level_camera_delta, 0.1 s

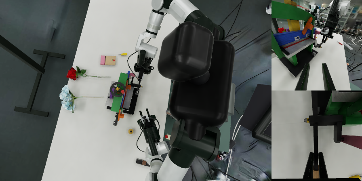R 46 1181 393, -7 96 -29, -97 0 23, 10. L 57 1127 118, -27 26 93, 93 -17 32, 30. Camera 1250, 0 97 22, 100 0 0

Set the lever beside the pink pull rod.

R496500501500500500490 L500500500
